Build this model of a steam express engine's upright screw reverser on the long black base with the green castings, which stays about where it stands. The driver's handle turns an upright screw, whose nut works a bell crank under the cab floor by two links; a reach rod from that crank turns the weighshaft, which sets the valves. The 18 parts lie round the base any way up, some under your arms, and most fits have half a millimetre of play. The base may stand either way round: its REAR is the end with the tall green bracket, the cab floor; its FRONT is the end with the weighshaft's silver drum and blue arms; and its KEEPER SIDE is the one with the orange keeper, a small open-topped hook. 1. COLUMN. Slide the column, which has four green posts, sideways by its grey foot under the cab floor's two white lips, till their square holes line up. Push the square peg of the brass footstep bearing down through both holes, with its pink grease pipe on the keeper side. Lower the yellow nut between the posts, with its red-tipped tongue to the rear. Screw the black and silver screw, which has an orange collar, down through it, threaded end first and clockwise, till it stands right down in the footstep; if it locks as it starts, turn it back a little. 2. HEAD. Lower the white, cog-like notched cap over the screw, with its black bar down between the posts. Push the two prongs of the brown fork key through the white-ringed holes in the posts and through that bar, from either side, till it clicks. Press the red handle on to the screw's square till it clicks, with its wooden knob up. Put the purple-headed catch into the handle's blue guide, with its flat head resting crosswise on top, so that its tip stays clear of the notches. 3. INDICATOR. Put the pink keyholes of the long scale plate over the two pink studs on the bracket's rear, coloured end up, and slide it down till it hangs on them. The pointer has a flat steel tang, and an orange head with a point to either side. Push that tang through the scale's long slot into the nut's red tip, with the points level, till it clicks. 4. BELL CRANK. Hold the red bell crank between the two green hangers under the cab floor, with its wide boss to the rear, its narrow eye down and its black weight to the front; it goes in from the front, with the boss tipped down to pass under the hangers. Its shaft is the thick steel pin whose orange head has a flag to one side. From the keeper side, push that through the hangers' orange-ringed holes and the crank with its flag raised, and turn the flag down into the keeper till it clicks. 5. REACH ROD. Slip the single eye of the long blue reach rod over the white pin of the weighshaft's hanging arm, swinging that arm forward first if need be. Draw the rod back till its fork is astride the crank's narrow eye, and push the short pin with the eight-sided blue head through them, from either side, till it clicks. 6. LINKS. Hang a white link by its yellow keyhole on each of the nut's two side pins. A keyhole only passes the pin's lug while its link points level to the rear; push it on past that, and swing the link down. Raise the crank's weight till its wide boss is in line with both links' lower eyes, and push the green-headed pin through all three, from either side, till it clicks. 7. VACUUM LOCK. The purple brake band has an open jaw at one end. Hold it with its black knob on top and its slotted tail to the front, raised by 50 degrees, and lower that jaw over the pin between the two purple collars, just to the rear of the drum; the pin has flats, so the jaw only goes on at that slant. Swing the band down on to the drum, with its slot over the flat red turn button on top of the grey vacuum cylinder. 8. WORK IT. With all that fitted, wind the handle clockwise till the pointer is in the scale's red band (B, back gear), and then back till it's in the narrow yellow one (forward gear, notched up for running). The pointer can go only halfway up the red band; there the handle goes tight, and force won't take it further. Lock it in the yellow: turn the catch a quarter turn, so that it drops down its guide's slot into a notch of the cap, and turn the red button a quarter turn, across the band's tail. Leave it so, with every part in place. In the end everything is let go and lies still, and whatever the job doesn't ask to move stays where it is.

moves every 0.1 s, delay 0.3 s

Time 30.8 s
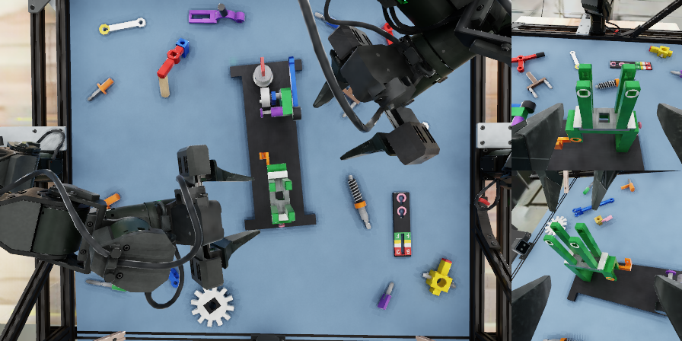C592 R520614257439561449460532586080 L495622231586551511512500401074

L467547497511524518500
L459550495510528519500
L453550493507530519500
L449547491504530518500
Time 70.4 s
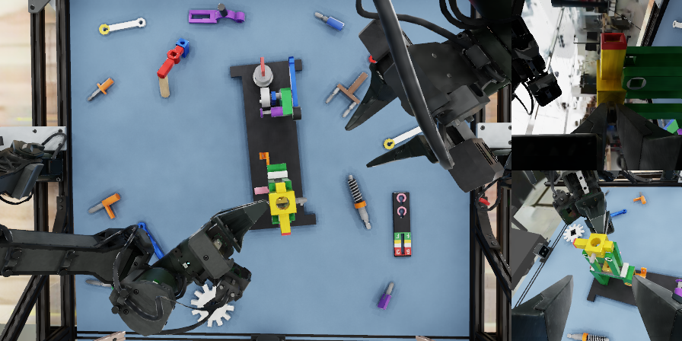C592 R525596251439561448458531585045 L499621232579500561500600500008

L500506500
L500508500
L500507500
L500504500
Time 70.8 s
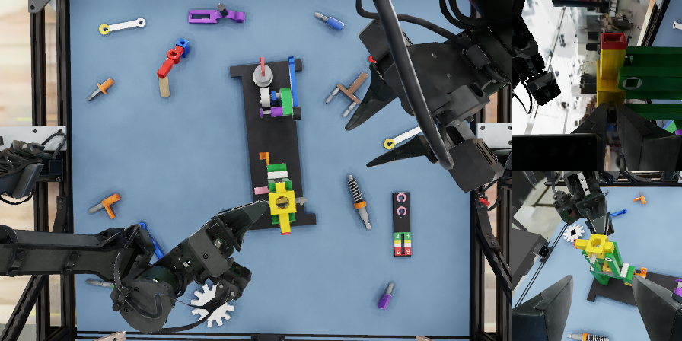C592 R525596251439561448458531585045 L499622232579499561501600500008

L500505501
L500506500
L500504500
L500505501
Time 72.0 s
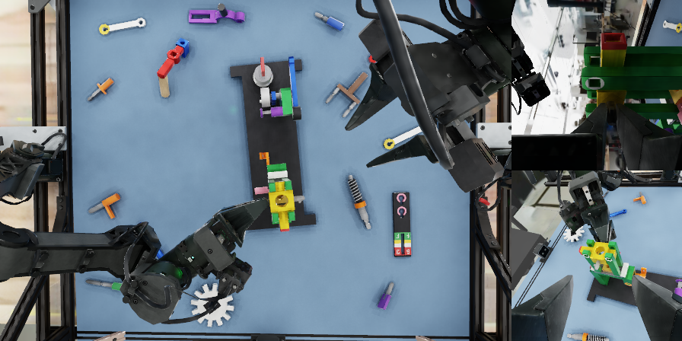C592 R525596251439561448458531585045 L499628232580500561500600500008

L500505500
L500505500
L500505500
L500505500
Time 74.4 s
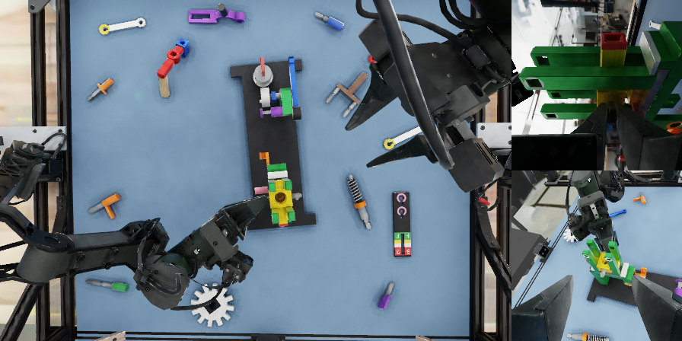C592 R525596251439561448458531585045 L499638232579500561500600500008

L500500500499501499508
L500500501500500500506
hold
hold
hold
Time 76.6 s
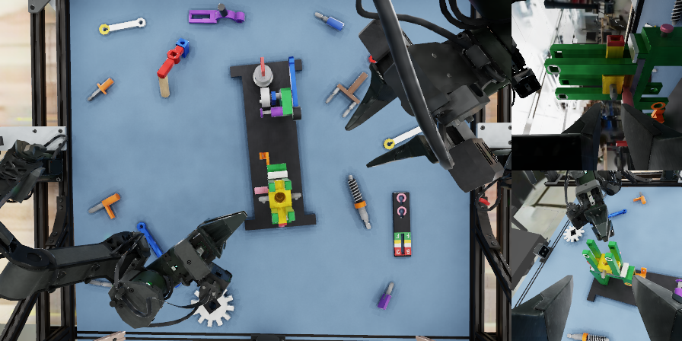C592 R525596251439561448458531585045 L490638225580500560500600500016

hold
R499503497502499499500
R498514489505496496500
R498528478511491493500
R500541469516485490500
R504550462520481488500
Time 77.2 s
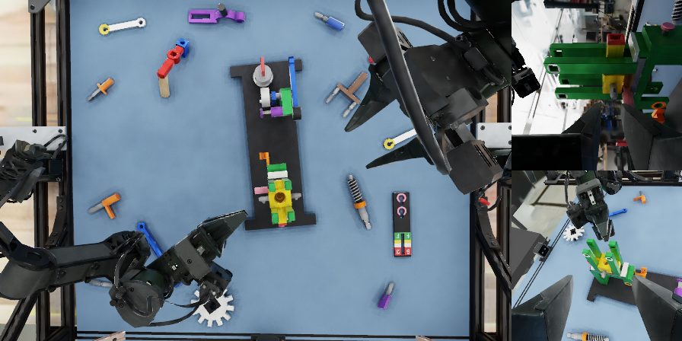C592 R524597250441562449457529585045 L490638226580500561500600500016

R510554459524478487500
R515554459526475488500
R519549464527474490500
R521542469526474492500
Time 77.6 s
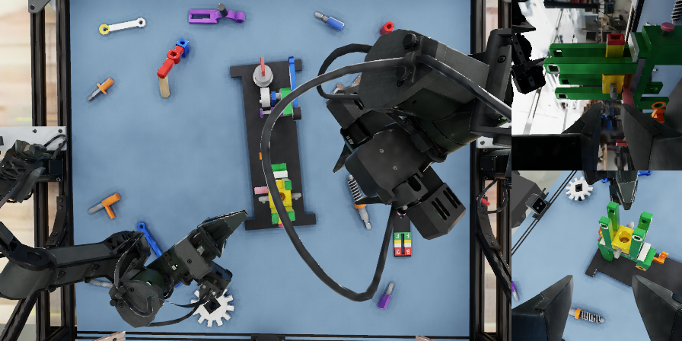C592 R526614237461580455442516579045 L490638226580500561500600500016

R520534477523476494500
R516524483517481495500
R510514491511489497500
R504506497505496499500
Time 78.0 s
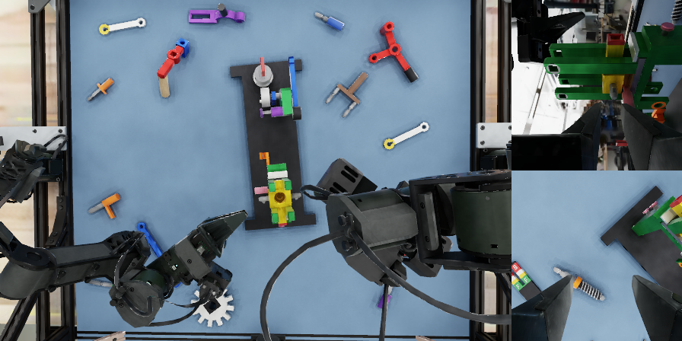C592 R534632223484596478417499556045 L490638226580500561500600500016

hold
hold
hold
hold
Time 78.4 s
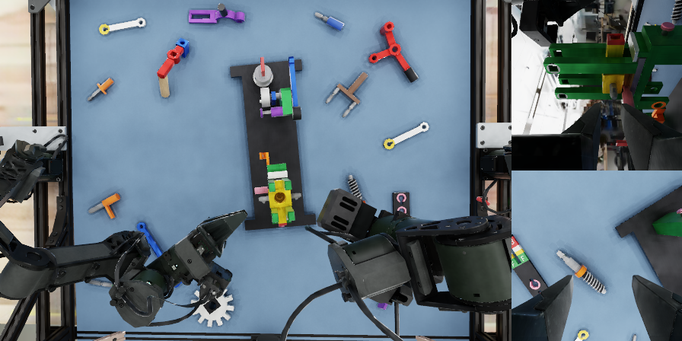C592 R538638220490599489410495543045 L490638226580500561500600500016

R501505497502497500500
R506518492509490498500
R512533486517480495500
R518543484525472494500
R523547484529467494500
R524544487530465496500
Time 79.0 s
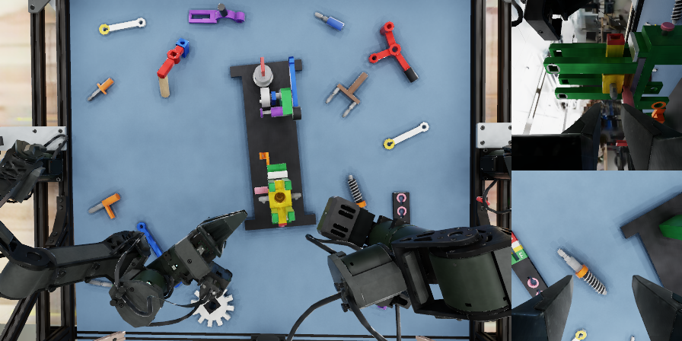C592 R539640219491599493408494538045 L490638226580500561500600500016

R522536490527467497500
R517526493522473499500
R511515496514483499500
R504506498506493500500
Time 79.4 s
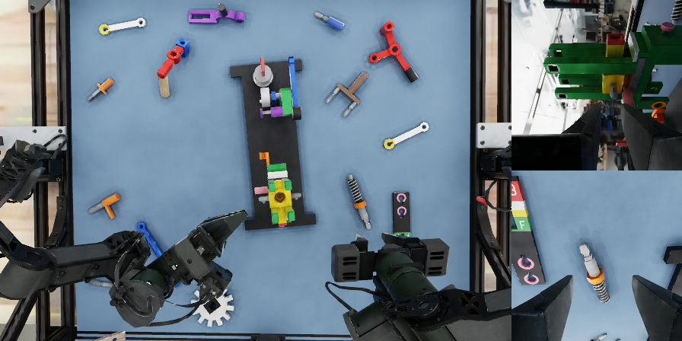C592 R549660213492595531401496487045 L490638226580500561500600500016

hold
hold
hold
hold
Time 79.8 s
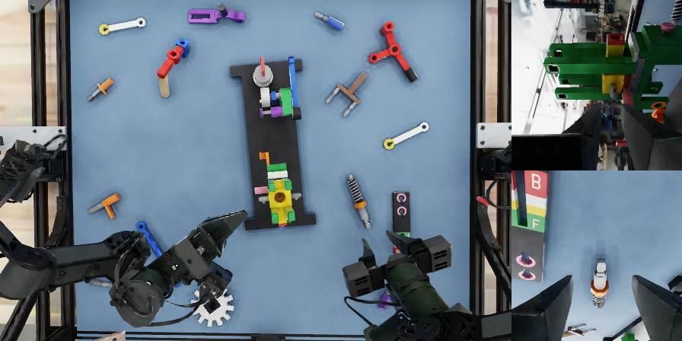C592 R553665211484589544406500466045 L490638226580500561500600500016

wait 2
R500503502500499500479
R499507504500499500479
R498508505500500500486
R498507505
R499505503
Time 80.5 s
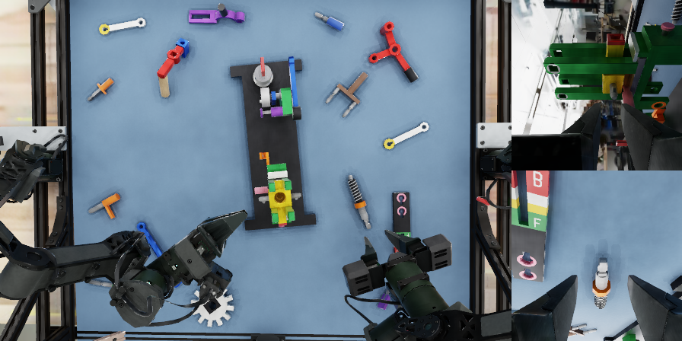C592 R553666212484588544406501466033 L490638226580500561500600500016

R500506503
R499506502
R499506503
R498505503
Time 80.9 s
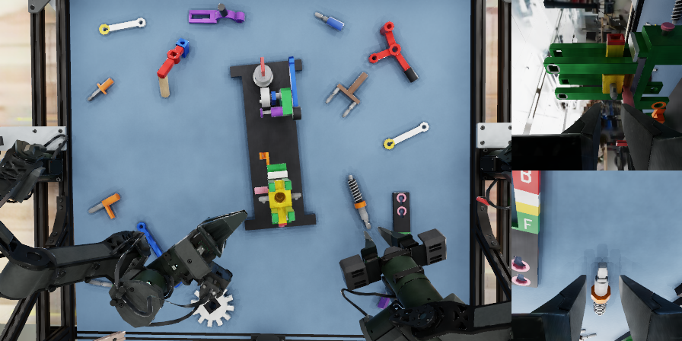C592 R552668214484589544406500466025 L490638226580500561500600500016

R499504502
R500503501
R500504502
R499504502
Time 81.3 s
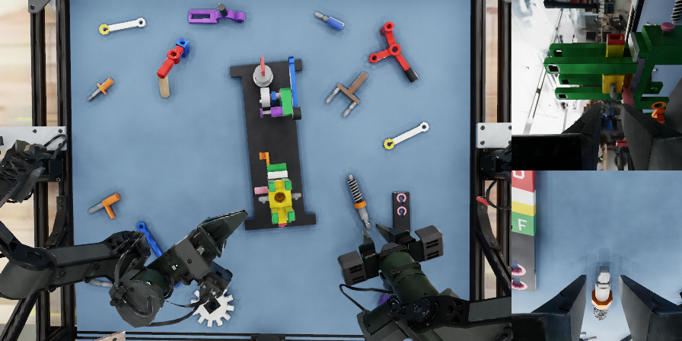C592 R552671215484589544406500466025 L490638226580500561500600500016

R499503502
R499503502
R500503501
R500502501
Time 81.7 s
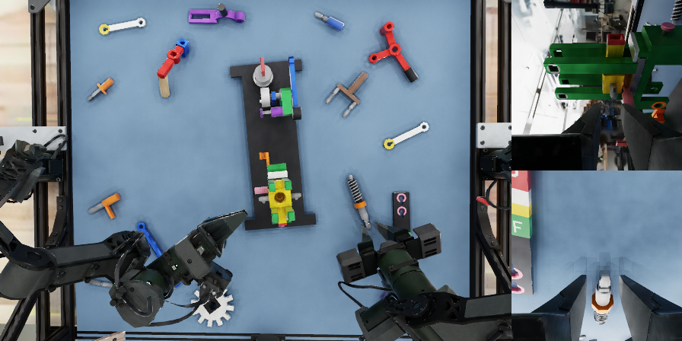C592 R552672215484589544406500466025 L490638226580500561500600500016

R500502501
R500502501
R500503501
R500503501
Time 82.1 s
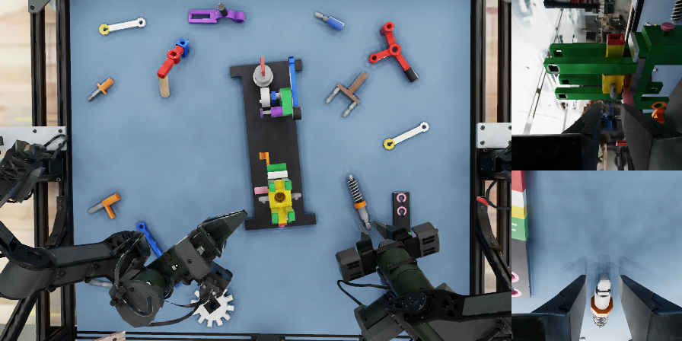C592 R551673216484589544406500466025 L490638226580500561500600500016

R499502502
R499502501
R500502501
R500502501
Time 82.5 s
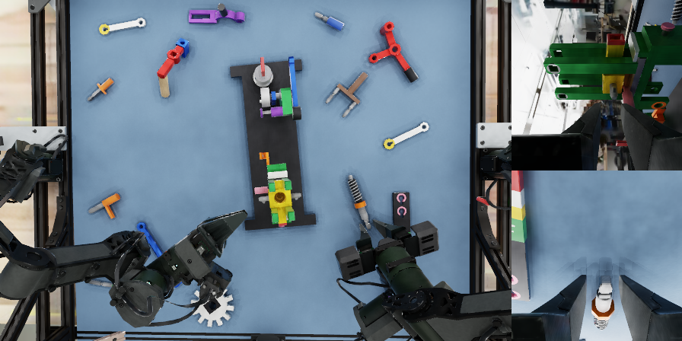C592 R551674216484589544406500466025 L490638226580500561500600500016

R500503501
R500502501
hold
hold
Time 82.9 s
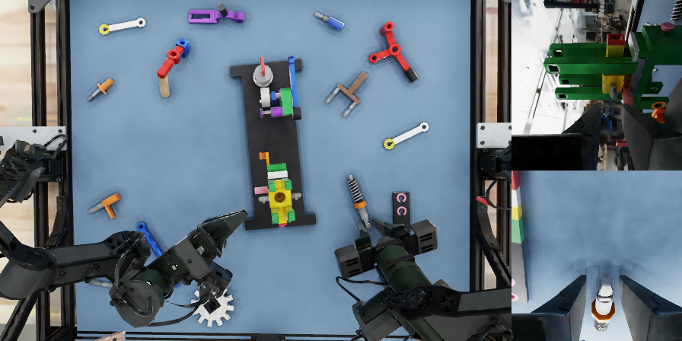C592 R551675217484589544406500466025 L490638226580500561500600500016

hold
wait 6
R500500500500499500475
R499500500500500500475
R500500500500500500487
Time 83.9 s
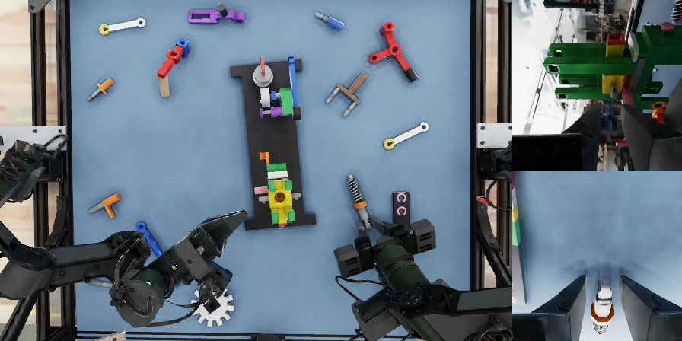C592 R551675217484589543406500466025 L490638226580500561500600500016

R500499499500500500492
R500500500500500500492
R499500500500500501492
R500489500
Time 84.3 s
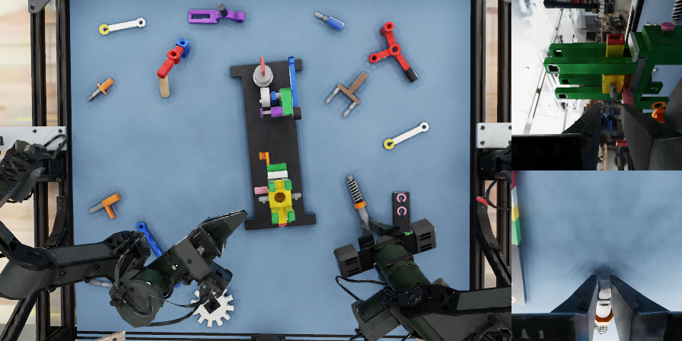C592 R551675217484589544406501465009 L490638226580500561500600500016

R501478500500500500492
R500471500
R500471500
R500483501
R500494501
hold
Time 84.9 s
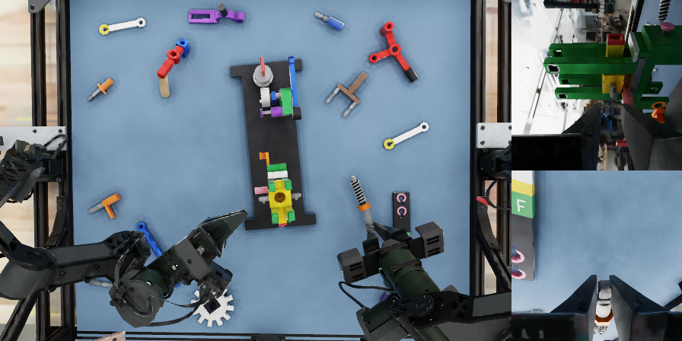C592 R551667217484589543406500465009 L490638226580500561500600500016

hold
hold
hold
hold
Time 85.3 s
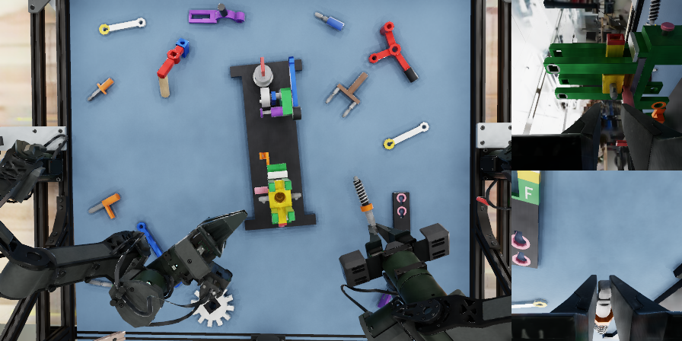C592 R551664217484589543406500465009 L490638226580500561500600500016

R499499499497503500491
R495497497491510501491
R490493493482517502491
R484487490474525504491
R478479488469529504492
R473470489466531505491
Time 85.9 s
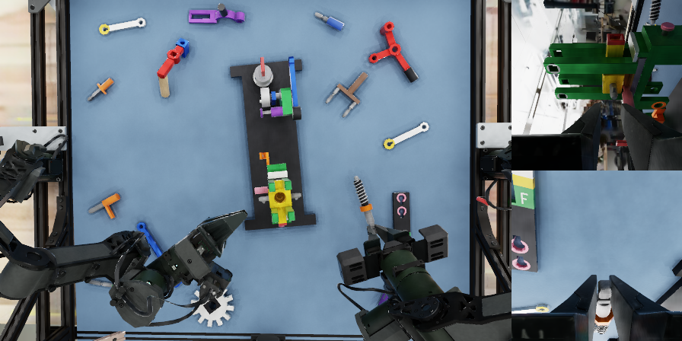C592 R550663216487592538404497473009 L490638226580500561500600500016

R470461491464531506491
R469454494464529506491
R471451498467525506491
R476454502472520505491
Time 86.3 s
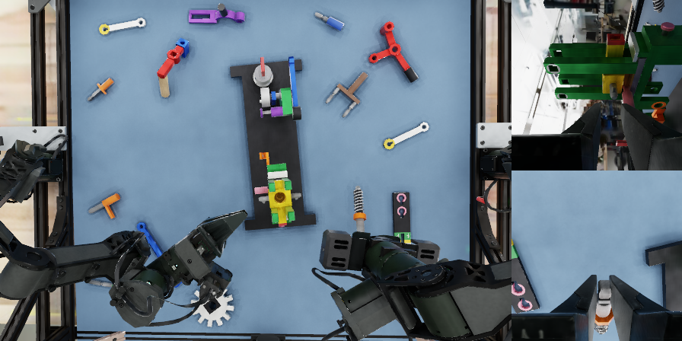C592 R541654212490600500402490517009 L490638226580500561500600500016

R483462503479514505491
R489476502487508503491
R496491500494503501491
R499498499
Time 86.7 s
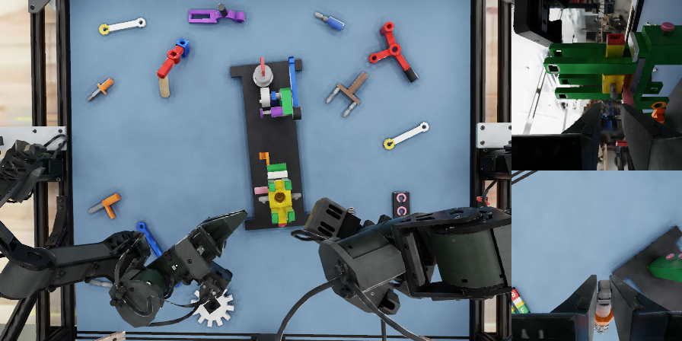C592 R530636211478591464414499551009 L490638226580500561500600500016

hold
hold
hold
hold
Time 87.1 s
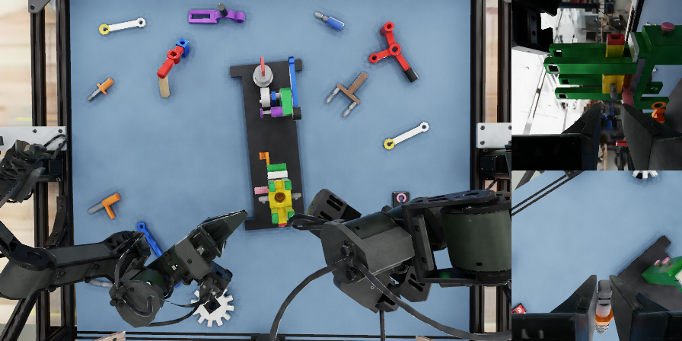C592 R528632211474587458417502556009 L490638226580500561500600500016

R498497502498500501491
R490490508493502504491
R482480516487503508491
R477471523483503512491
R476463530481503515491
R479460535482503517491
R484460536485503518491
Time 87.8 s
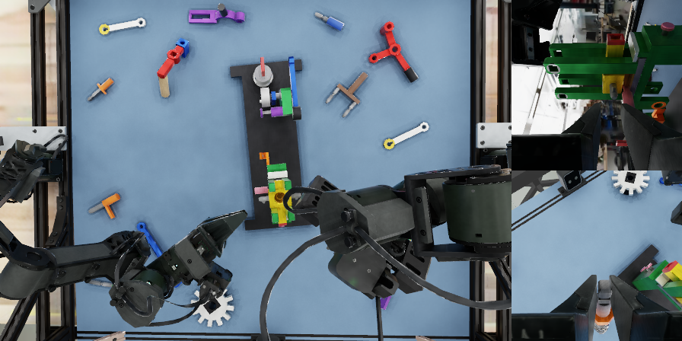C592 R523627215467579449419504558009 L490638226580500561500600500016

R490467530489502515491
R495480519494500510491
R499491507497500504492
R500498501
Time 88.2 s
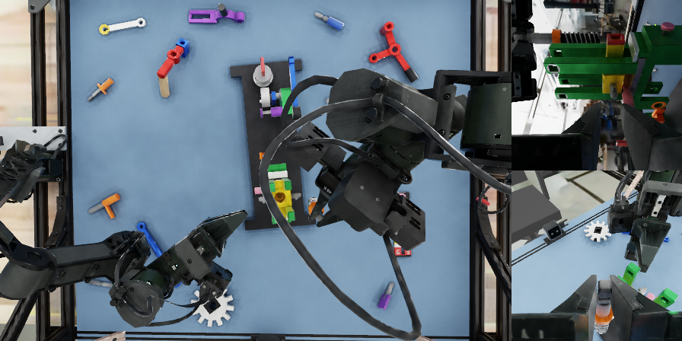C592 R514611229449556434421501562009 L490638226580500561500600500016

hold
hold
hold
hold
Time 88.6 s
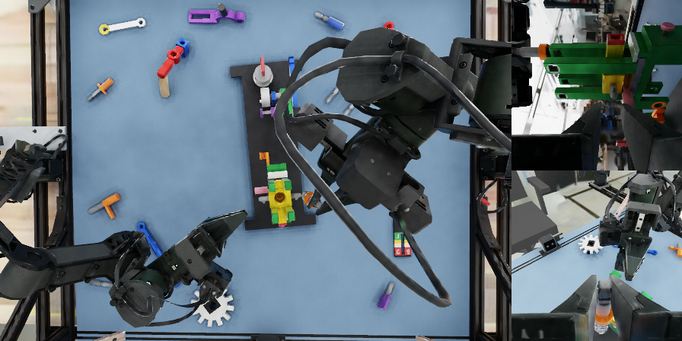C592 R514608232446550432422499562009 L490638226580500561500600500016

hold
R496500500
R492501500
R490501499
R492501500
R492500500
R491500500
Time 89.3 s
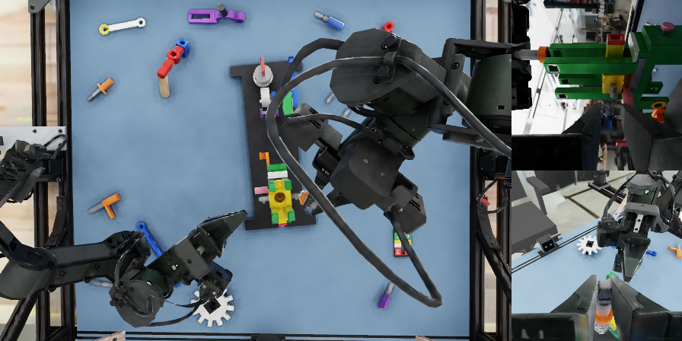C592 R512608232446550432422499562009 L490638226580500561500600500016

R490501499499500500491
R492501499
R492501499
R493500499
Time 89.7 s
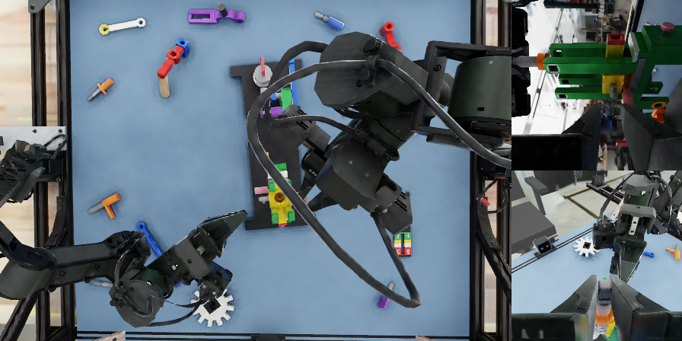C592 R508609231446550432422499562009 L490638226580500561500600500016

R493501500
R494501500
R494501500
R496501500500499499491
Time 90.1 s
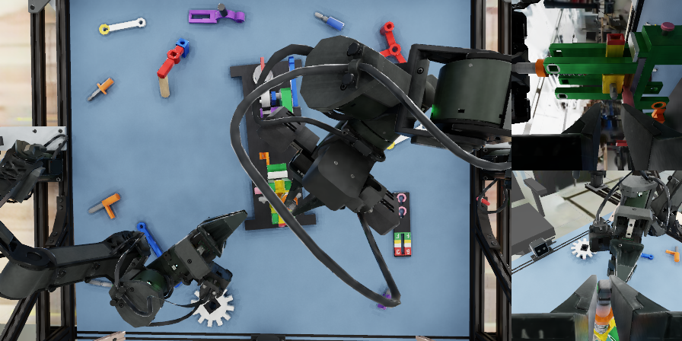C592 R505609231446549432422500562009 L490638226580500561500600500016

R498501500
R499504499
R499504500
R500504500
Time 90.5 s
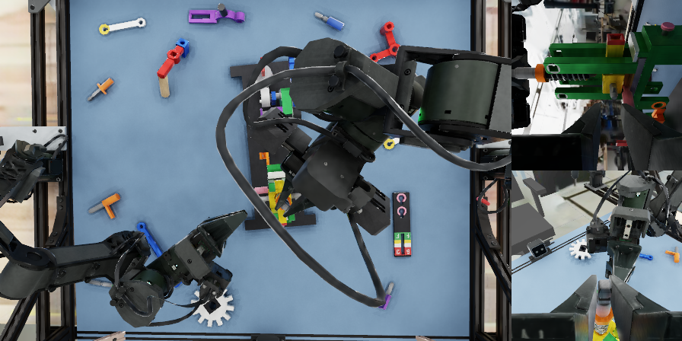C592 R503610231447550432421500562009 L490638226580500561500600500016

R500504500
R500503500
R500502499
hold
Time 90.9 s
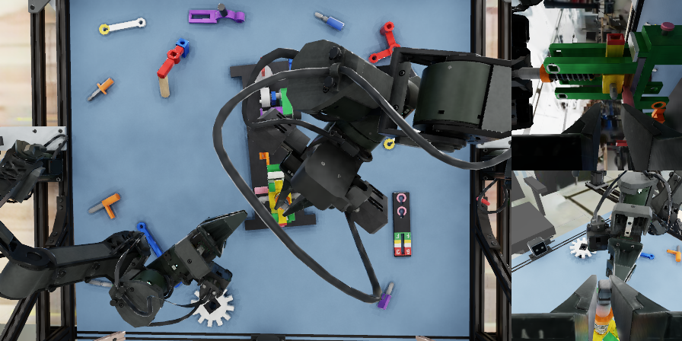C592 R503611231447550431421500561009 L490638226580500561500600500016

R500502500
R500502500
R500502500
R500503500
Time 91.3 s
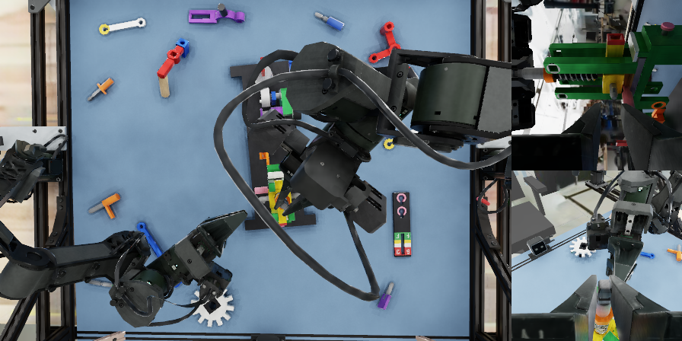C592 R503612231447550431421500561009 L490638226580500561500600500016

R500504500
R500502500
R500502501
R500503500
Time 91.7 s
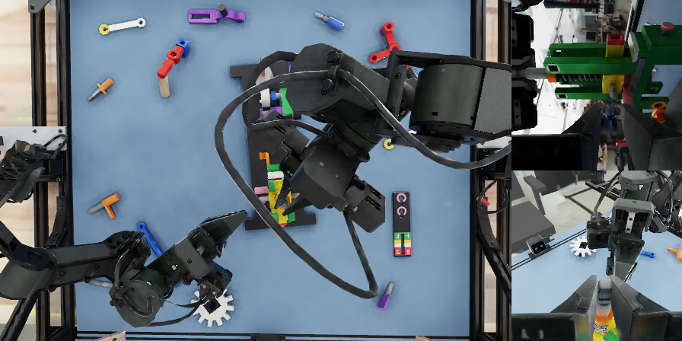C592 R503613231447550431421500561009 L490638226580500561500600500016

hold
hold
hold
hold
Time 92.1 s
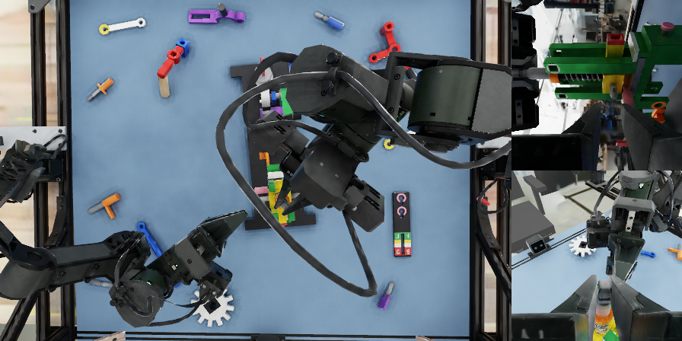C592 R503614231447550431421500561009 L490638226580500561500600500016

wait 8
R500502500
R500503500
R500503500
R500502500
hold
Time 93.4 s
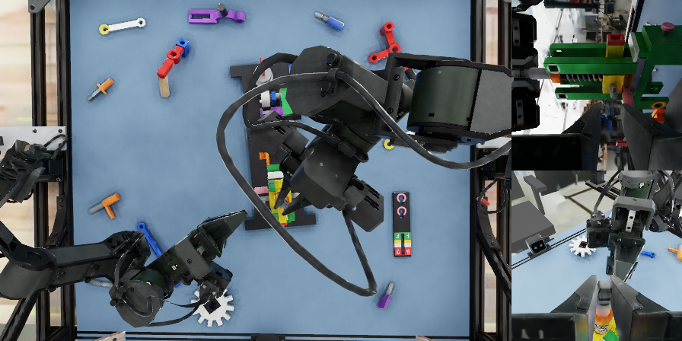C592 R503614231447550431421500561009 L490638226580500561500600500016

R500501500
R500502500
R500502500
R500502500
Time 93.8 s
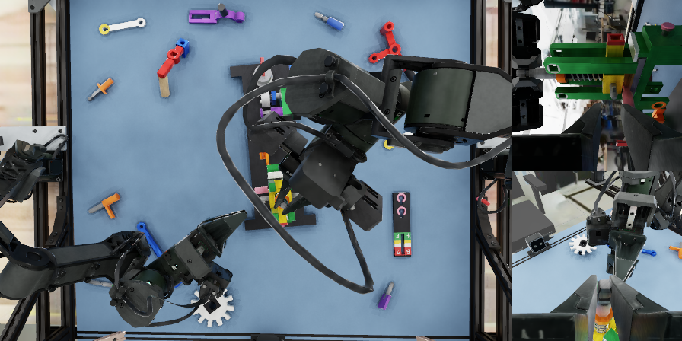C592 R503616231447550431421500561009 L490638226580500561500600500016

R500501500
R500501500
R500502500
R500502500
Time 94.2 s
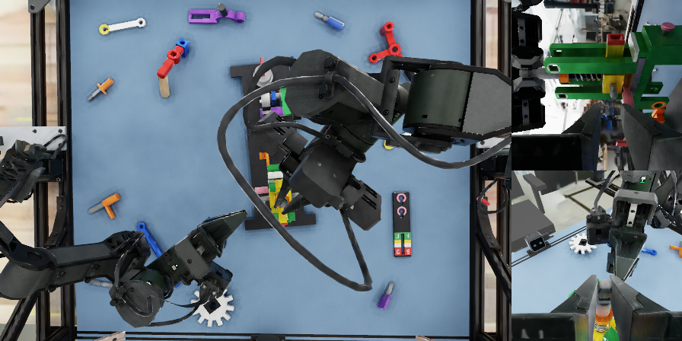C592 R503616231447550431421500561009 L490638226580500561500600500016

R500500500
R500500500
hold
hold
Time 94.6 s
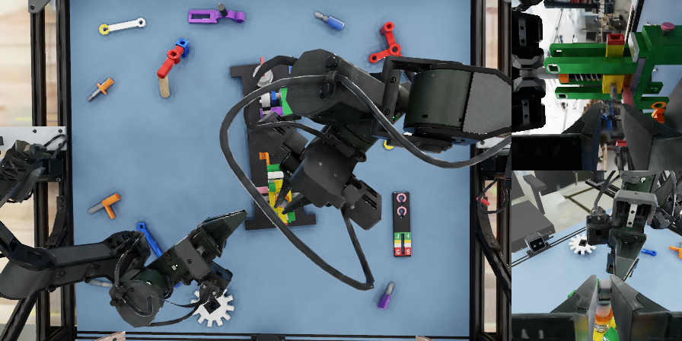C592 R503616231447549431421500561009 L490638226580500561500600500016

R500500500500505500491
R499501500499510500491
R499501501499516500491
R499501502499519500491
R499501502500521500491
R499500502500521500491
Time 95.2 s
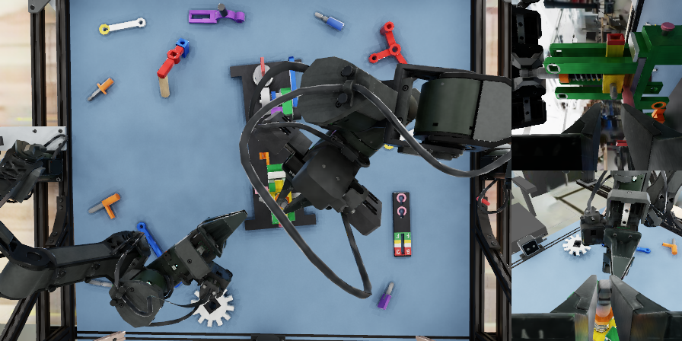C592 R503616231442549435425500566009 L490638226580500561500600500016

R499500502499521500491
R499500502499520500491
R499501503499520500491
R499500502499520500491
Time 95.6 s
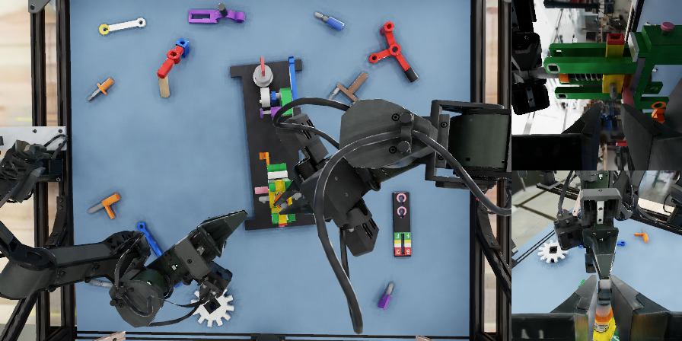C592 R503617231425549455449500586009 L490638226580500561500600500016

R499500502499521500491
R500500503499521500491
R500500503500521500491
R500501503500520500491
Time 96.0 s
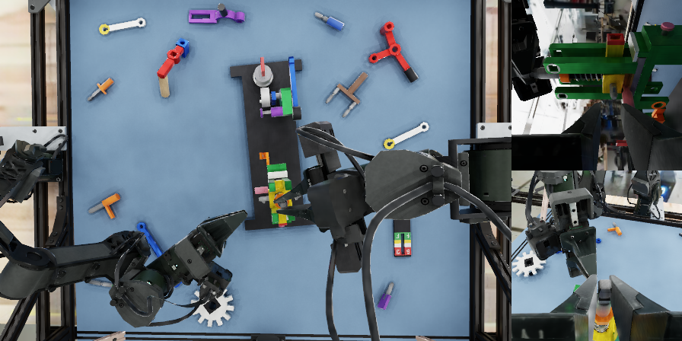C592 R502617232416549477474501597009 L490638226580500561500600500016

R500500502499520500491
R500499502499520500491
R500501503499521500491
R500500502499521500491
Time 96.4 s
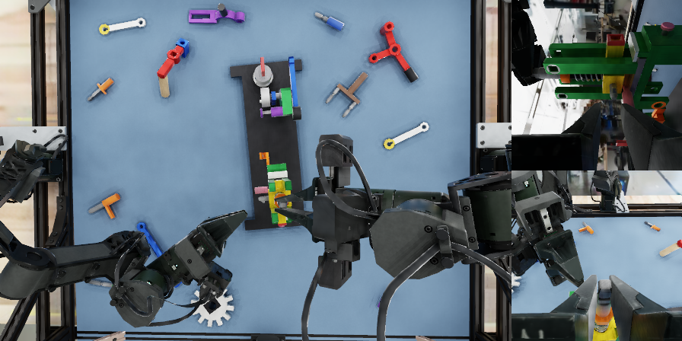C592 R502617232413549502502500600009 L490638226580500561500600500016

R501500502499520500491
R501501503500520500491
R500500502499520500491
R501500502499520500491
